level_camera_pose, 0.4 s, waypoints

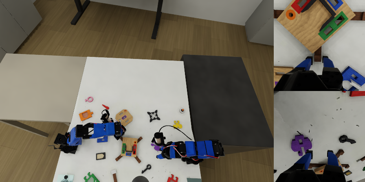R 133 766 65, -39 92 1, -48 -20 -85, 32. L -78 804 152, 1 100 0, -75 1 -67, 23. Camera 824, 2 88 47, 100 -2 0
R533691266461592501452480415032 L481701288501600500425501433023

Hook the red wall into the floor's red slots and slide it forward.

R532693245480598491518495402031 L477690286518598503465510407024
